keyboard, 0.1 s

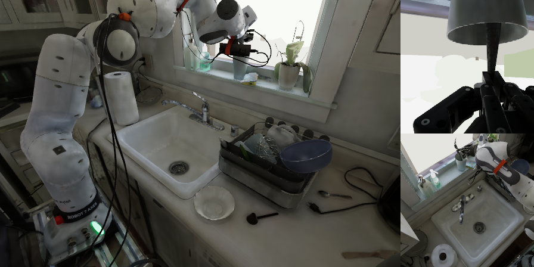R 203 147 1058, 34 40 85, -93 -1 37, 10. Camera 589, 0 55 84, 100 1 0

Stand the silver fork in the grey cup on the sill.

> f5 x10
